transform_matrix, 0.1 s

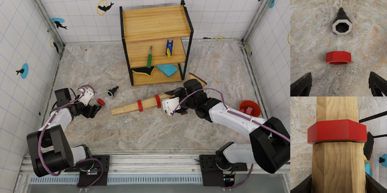R 275 -71 123, 48 63 -61, 68 17 71, 54. L 282 296 67, 58 -40 -71, -57 -82 0, 72. Camera -179 5 951, 49 3 -87, 0 -100 -4
right matrix: -0.552 0.685 0.476 0.275 0.757 0.173 0.630 -0.071 0.349 0.708 -0.614 0.123; gripper: 0.054
left matrix: 0.584 -0.570 0.578 0.282 -0.403 -0.821 -0.404 0.296 0.705 0.003 -0.709 0.067; gripper: 0.072

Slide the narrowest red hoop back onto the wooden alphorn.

right matrix: -0.552 0.685 0.476 0.275 0.757 0.172 0.630 -0.071 0.349 0.708 -0.614 0.123; gripper: 0.041
left matrix: 0.585 -0.570 0.577 0.280 -0.408 -0.822 -0.398 0.298 0.701 -0.003 -0.713 0.066; gripper: 0.073
